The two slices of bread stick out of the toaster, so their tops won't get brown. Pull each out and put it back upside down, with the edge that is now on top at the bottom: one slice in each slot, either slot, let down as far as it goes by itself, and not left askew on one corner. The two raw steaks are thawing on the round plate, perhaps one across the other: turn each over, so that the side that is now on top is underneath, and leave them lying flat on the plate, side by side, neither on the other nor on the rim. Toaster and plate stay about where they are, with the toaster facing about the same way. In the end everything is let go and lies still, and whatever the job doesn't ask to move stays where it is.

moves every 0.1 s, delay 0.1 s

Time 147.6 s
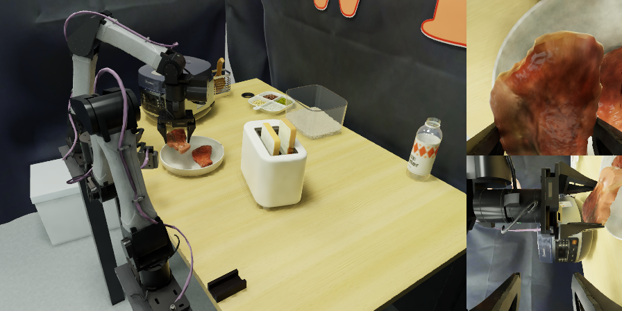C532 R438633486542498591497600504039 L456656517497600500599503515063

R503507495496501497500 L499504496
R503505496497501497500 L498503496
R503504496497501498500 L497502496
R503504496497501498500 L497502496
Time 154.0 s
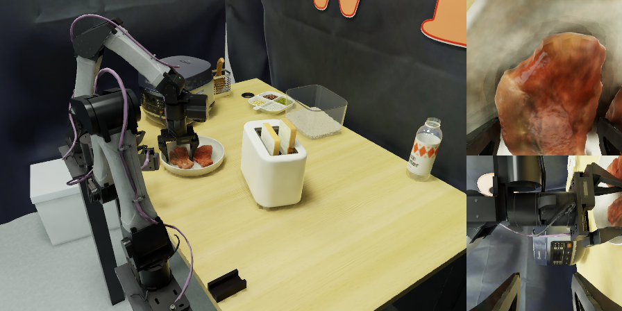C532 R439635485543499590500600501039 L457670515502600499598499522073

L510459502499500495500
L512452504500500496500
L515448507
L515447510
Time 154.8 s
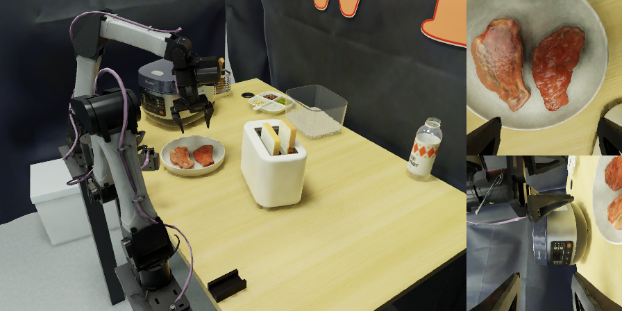C532 R439635485543499590500600501039 L473642518512599498597489523073

L490497508501502509500
L489502506501502507500
L491503505501502505500
L493502504501501503500
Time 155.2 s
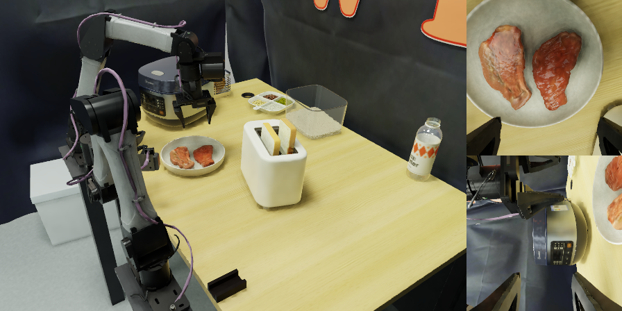C532 R439635485543499590500600501039 L472641519506600499597494522073

L494501504
L495501504
L495501503
L495501504
L495501503
L495501503
L495501503
L495501503
L495501503
L495501503
L496501503
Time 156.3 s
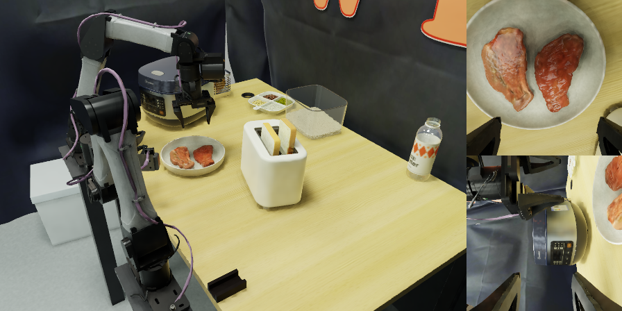C532 R439635485543499590500600501039 L471641519505600500598495521073

L497501502
L497501501
L497501501
L497501501
L497501501
L498501501
L497501501
L498500501
L498500501
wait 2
L504513497
L510526494
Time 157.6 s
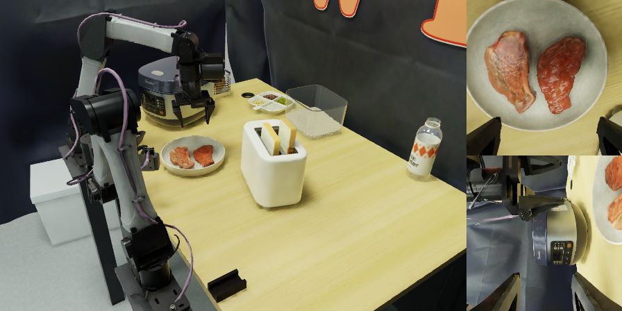C532 R439635485543499590500600501039 L471642520504600500598496521073

L515536492
L520541490
L519537492499499497500
L518532491499499496500
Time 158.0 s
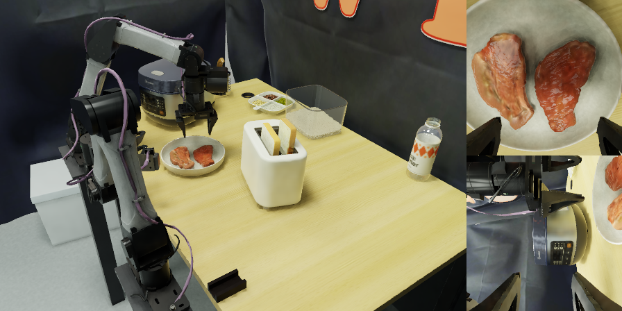C532 R439635485543499590500600501039 L473654519500600500598500521073

L514527492499499496500
L512525493499499496500
L509518493499499496500
L508516494499499496500
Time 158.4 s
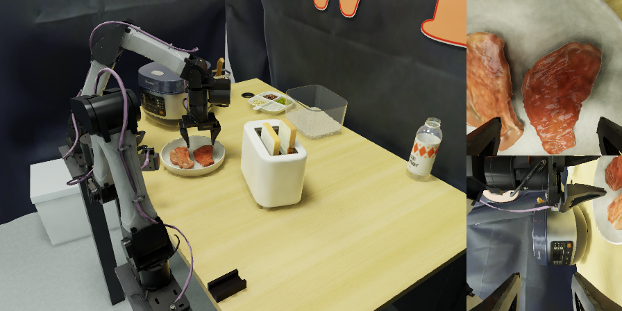C532 R439635485543499590500600501039 L474661519501600500598499521073

L509514493499499496500
L508512494499499497500
L507512494
L505512494
